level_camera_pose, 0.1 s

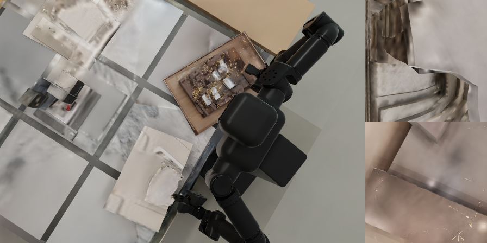R 488 1347 375, 1 100 -1, 54 0 84, 0. L -31 1326 -312, -69 67 28, 38 0 92, 0. Camera 1386, 1 99 10, 100 -1 0
R622837344501600499554500584000 L492831172431567528538500592000

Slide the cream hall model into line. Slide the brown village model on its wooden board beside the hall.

R620837347500600500554500584000 L489831172431566529539500592000
